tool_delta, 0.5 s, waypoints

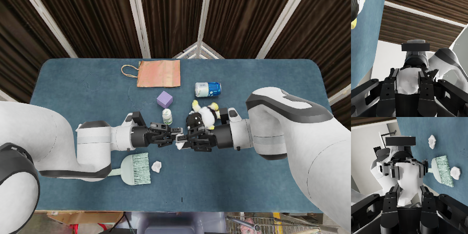R 26 652 174, -96 29 -6, 29 92 -27, 32. L 9 664 206, 99 -14 3, -14 -96 23, 30. Camera 849, 0 93 38, 100 0 0

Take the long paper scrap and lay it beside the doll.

R500501500500500500468 L500500500500500500538
